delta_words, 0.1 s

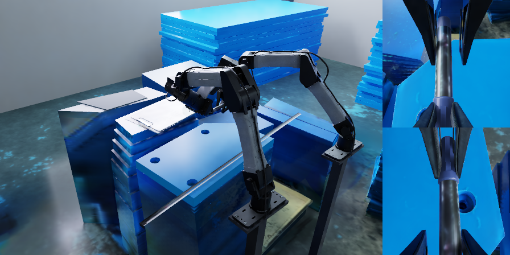R 125 600 1212, -48 69 -54, -72 4 69, 29. L 74 587 1168, 54 63 55, 72 -1 -69, 14. Camera 1401, 0 49 87, 100 0 0

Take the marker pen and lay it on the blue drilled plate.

R up 8 away 1 tipaway 1 tipleft 1 close 9 L right 0 close 5
